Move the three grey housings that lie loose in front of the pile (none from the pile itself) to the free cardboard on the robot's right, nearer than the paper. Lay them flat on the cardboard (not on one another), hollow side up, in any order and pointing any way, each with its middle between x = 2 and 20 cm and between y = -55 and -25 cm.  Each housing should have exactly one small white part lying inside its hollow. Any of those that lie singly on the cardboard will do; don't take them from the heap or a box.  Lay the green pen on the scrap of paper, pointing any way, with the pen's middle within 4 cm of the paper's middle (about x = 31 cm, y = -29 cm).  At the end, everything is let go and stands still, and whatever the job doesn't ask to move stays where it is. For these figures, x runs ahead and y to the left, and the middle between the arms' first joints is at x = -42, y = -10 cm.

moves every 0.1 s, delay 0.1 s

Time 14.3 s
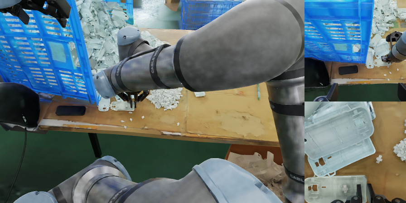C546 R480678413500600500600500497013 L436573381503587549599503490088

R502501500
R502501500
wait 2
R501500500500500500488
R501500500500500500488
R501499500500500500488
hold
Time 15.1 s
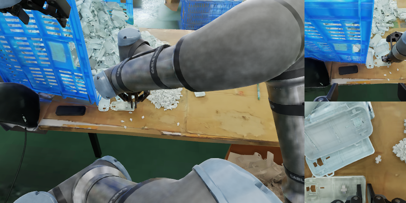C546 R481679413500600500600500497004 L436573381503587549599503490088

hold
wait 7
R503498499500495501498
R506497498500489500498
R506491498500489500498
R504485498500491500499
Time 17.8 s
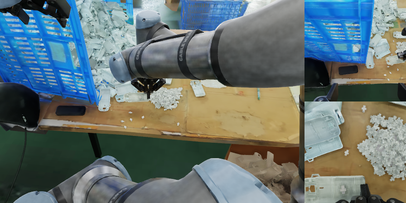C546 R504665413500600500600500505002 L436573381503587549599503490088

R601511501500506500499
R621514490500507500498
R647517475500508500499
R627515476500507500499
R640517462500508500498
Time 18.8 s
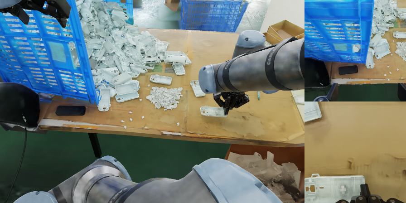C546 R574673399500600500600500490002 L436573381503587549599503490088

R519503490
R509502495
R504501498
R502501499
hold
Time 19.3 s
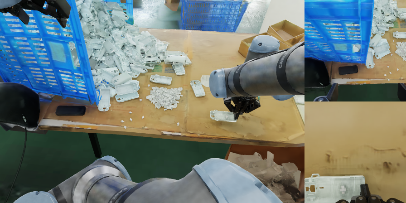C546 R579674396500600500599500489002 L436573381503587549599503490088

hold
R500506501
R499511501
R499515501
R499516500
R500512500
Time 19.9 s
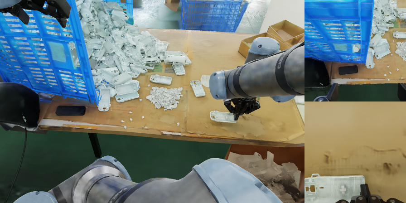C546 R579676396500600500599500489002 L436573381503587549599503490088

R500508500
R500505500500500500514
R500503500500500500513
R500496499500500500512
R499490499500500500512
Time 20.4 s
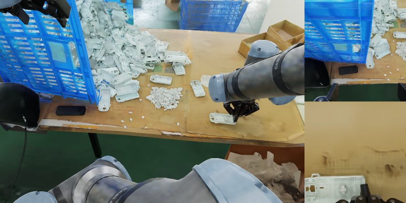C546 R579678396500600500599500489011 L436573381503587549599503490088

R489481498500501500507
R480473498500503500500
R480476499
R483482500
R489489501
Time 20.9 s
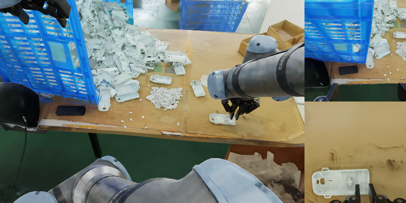C546 R576672395500600500599500487018 L436573381503587549599503490088

R494494501
R496497501
R497498501
R498499501
R498499501
R498499501
R498499501
R498499501
hold
R484501502
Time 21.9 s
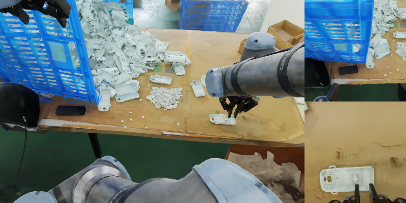C546 R574671395500600500599500486018 L436573381503587549599503490088

R448506504
R402511501
R361517494
R380515492
R375516483
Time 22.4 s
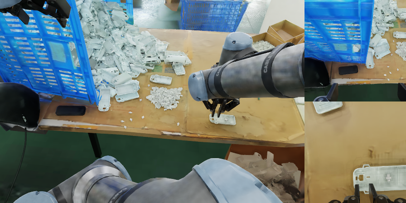C546 R550673397500600500599500486018 L436573381503587549599503490088

R398513480
R426510483
R453507488
R475505493
R488503496
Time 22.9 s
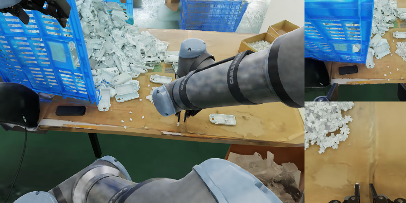C546 R525676393500600500599500486018 L436573381503587549599503490088

R496502498
hold
R504500501
R506500502
R506500502
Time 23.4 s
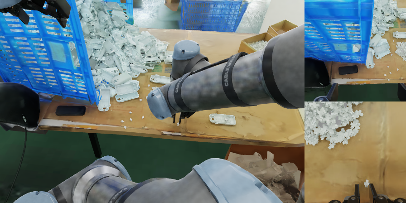C546 R523676392500600500599500486018 L436573381503587549599503490088

R506500502
R506500502
R506500502
R505500501
R504500501
R502500500
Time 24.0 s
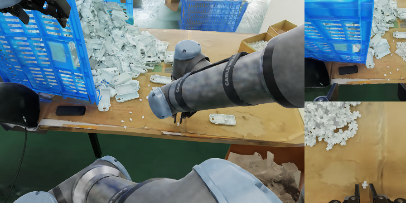C546 R524676393500600500599500486018 L436573381503587549599503490088

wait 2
R500506500
R501512500
R501516500
R501514500
R501510500
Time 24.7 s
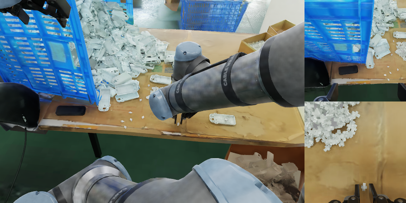C546 R524679393500600500599500486018 L436573381503587549599503490088

R501506500
R501503500
hold
hold
hold
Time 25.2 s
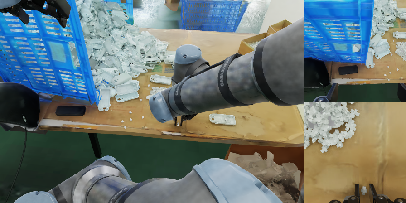C546 R524680393500600500599500486018 L436573381503587549599503490088

hold
R499499499500500500482
R499499499500500500482
R499499499500500500482
hold
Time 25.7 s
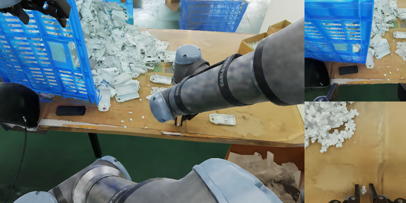C546 R525680393500600500599500486008 L436573381503587549599503490088

R499499500500500500493
R499499500500500500493
R499499500500500500493
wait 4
R500492501
R500486501
R497465513500504501493
R495447525500508501493
R495453524500508500493
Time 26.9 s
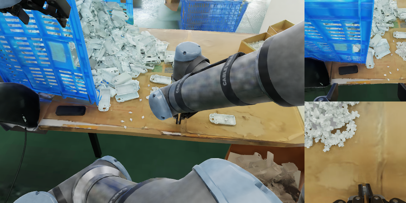C546 R524675394500600500599500485008 L436573381503587549599503490088

R497464519500506500493
R499479512500504500493
R500489506
R501495503
R501498502
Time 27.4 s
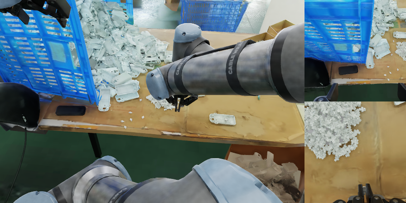C546 R523666399500600500598500480008 L436573381503587549599503490088

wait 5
R499500505
R494500517
R488500536
R481501557
R475502578
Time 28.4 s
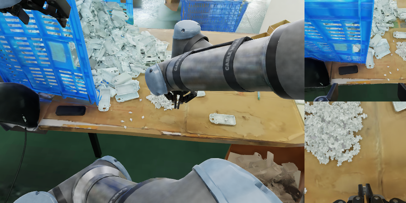C546 R522666403500600500598500479008 L436573381503587549599503490088

R473505594
R473510603
R476514607
R481519603
R486521594
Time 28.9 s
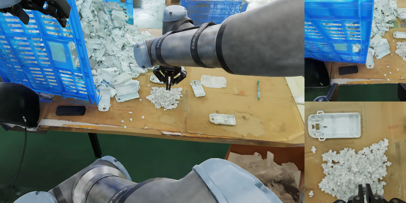C546 R515667431500600500598500479008 L436573381503587549599503490088

R491521579
R494517558
R497513537
R498508521
R499505510
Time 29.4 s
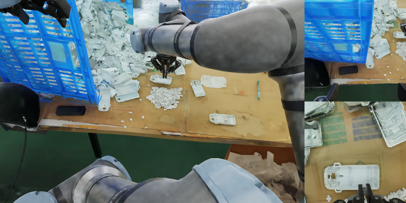C546 R513672454500600500598500479008 L436573381503587549599503490088

R499504505
R500503502
R500502501
R500502500
R500502500
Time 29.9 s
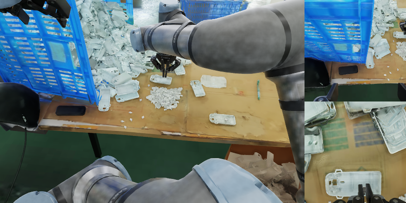C546 R513673455500600500598500479008 L436573381503587549599503490088

R500502499
R500502499
R500502499
R500502499
R500502499
R500502499
R499502499
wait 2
R499507500
R499512500
R499517500
R500519500500501500493
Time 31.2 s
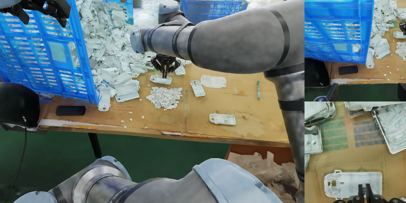C546 R513674455500600500598500479008 L436573381503587549599503490088

R500515500
R500510500
R500505500500501500514
R500502500500501500505
R500497500500500500505
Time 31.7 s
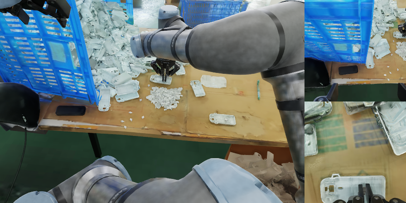C546 R513679455500600500598500479008 L436573381503587549599503490088

R500492500500500500505
R513484497
R525476495
R526479495
R523485496
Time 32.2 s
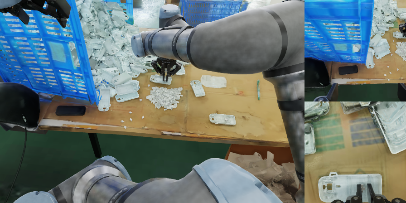C546 R516676454500600500598500478013 L436573381503587549599503490088

R516493498
R510498499
R507500500
R505500500
R504500501
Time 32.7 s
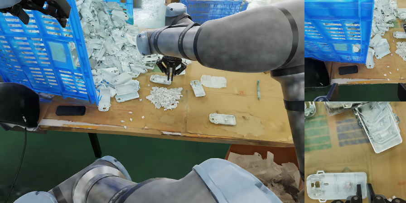C546 R519676453500600499598500478013 L436573381503587549599503490088

R503500501
R502500501
R502501501
R502501501
R502502500
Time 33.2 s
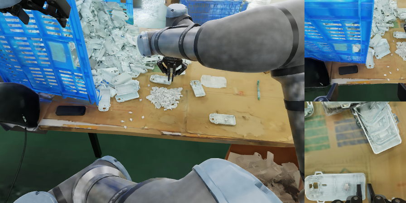C546 R520676453500600500598500478013 L436573381503587549599503490088

R502503500
R501503500
R501503501
R501502501
R501502501
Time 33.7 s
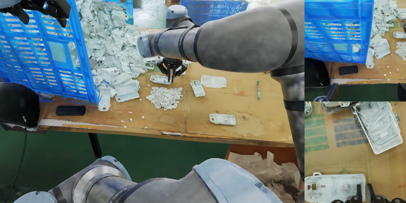C546 R520678453500600500598500478013 L436573381503587549599503490088

R501502501
R501502500
hold
hold
hold
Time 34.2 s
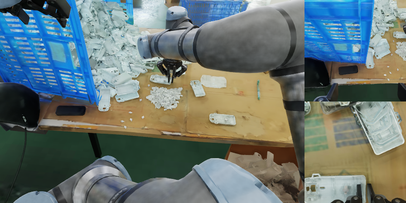C546 R520679453500600500598500478013 L436573381503587549599503490088

hold
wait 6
R500499501500500500488
R500499501500500500488
R500499501500500500488
hold
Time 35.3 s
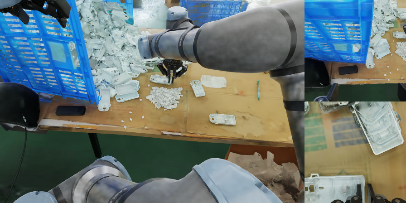C546 R520679453500600499598500478004 L436573381503587549599503490088

hold
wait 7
R500494500
R500487500
R513468492500494500498
R527449485500487500498
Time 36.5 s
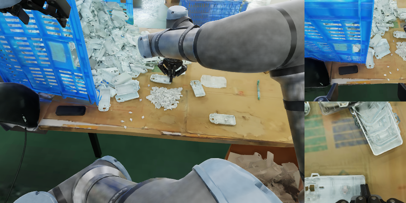C546 R520677453500600499598500479002 L436573381503587549599503490088

R526453485500488500498
R522465487500490500498
R514479492500494500498
R508489495500497500498
R504494497
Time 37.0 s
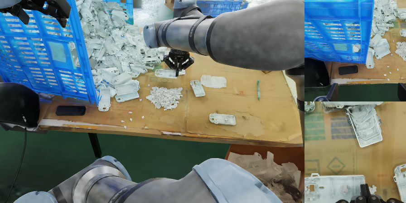C546 R526666450500600500599500489002 L436573381503587549599503490088

R502497498
R502498499
R501499499
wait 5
R510500497
R534503490
R568508478
R602513462
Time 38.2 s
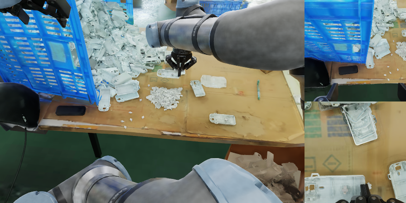C546 R529666448500600500599500489002 L436573381503587549599503490088

R629518443
R606515451
R611517438
R607517430
R583514443
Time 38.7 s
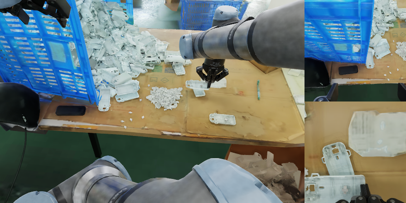C546 R564671431500600500599500489002 L436573381503587549599503490088

R576513442
R558511452
R540508466
R525505478
R513503488
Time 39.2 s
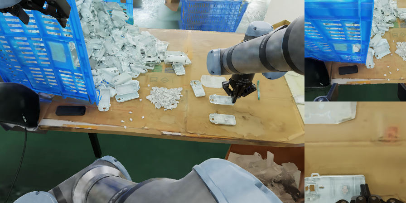C546 R582674416500600500599500489002 L436573381503587549599503490088

R506501495
R503501498
hold
hold
hold
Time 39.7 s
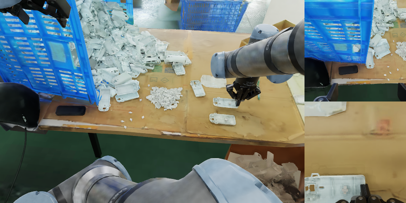C546 R585674414500600500599500489002 L436573381503587549599503490088

hold
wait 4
R499506501
R499512500
R499515500
R499513499
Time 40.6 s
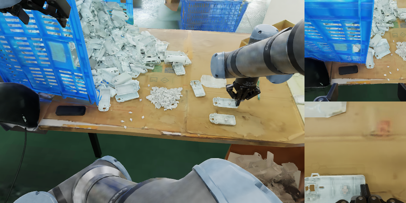C546 R585675415500600500599500489002 L436573381503587549599503490088

R500510498
R500506498500500500514
R500504498500500500512
R500496498500500500512
R500490499500500500512
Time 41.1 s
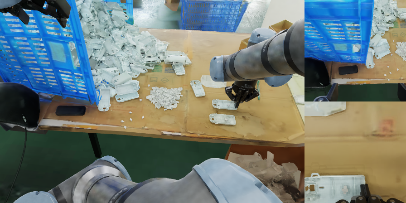C546 R585678415500600500599500489011 L436573381503587549599503490088

R483472496500493500507
R465455493500486500500
R466458494500486500500
R473467495500489500500
R484480497500493500500
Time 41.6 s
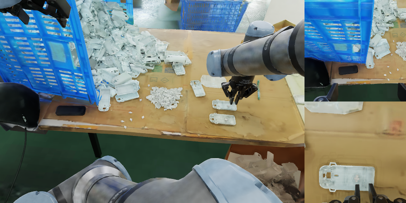C546 R579671413500600500600500497018 L436573381503587549599503490088

R492488498500497500500
R496493499
R498495500
R499497500
R499497500
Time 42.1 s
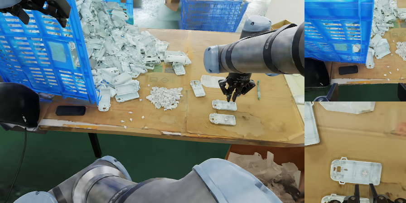C546 R576667413500600500600500501019 L436573381503587549599503490088

R499497500
R500497500
R500497500
R500497500
R500497500
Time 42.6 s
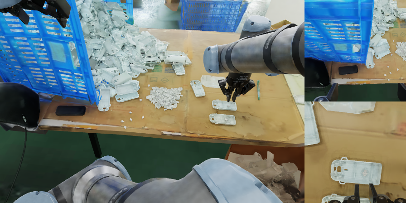C546 R576667413500600500600500501019 L436573381503587549599503490088

R500497500
R500498500
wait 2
R488501502
R456504505
R411509505
R361516501
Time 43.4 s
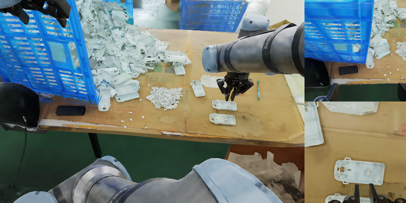C546 R572667414500600500600500501019 L436573381503587549599503490088

R378515499
R350518487
R387514486
R364517472
R397514476
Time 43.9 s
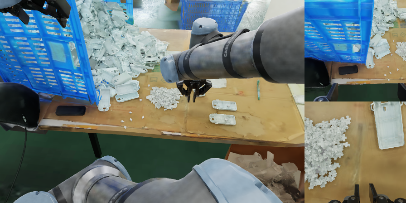C546 R531671413500600500600500501019 L436573381503587549599503490088

R380516463
R381516456
R406513463
R423512466
R452508477
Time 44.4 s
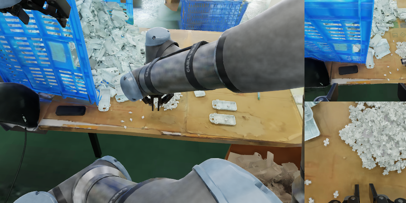C546 R500674405500600500600500501019 L436573381503587549599503490088

R471506486
R484504492
R492503496
R496503498
R498502499
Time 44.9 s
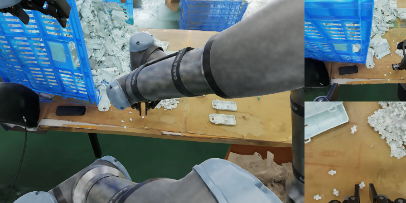C546 R490676401500600500600500501019 L436573381503587549599503490088

R499502500
hold
R500507500
R501513500
R501516500
R501515499
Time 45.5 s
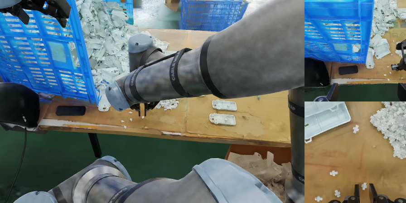C546 R490677401500600500600500501019 L436573381503587549599503490088

R502511499
R502507499
R502504499
R502502499
R502502499
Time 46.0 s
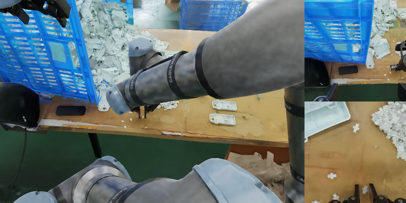C546 R490680401500600500600500501019 L436573381503587549599503490088

R501501500
R501501500
R501501500500500500482
R501500500500500500482
R501500500500500500482
hold
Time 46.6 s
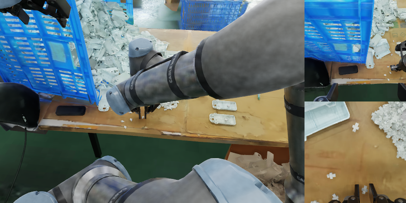C546 R490680401500600500600500501008 L436573381503587549599503490088

R501500500500500500492
R501500500500500500492
R500500501500500500492
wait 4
R500493501
R500486500
R511465507500491500492
R520445515500483500492
R520450515500484500492
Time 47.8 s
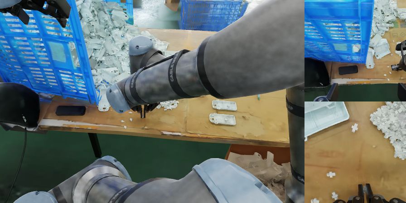C546 R491676401500600500600500505008 L436573381503587549599503490088

R516462512500487500492
R510476507500492500492
R505487503500496501492
R502493502
R501495501
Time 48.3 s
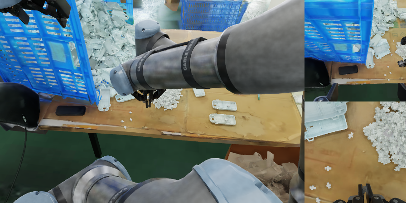C546 R495667404500600499599500516008 L436573381503587549599503490088

R500497500
R500497500
R500498500
R500498500
R500498500
R500498500
R500498500
hold
R509500510
R533504535
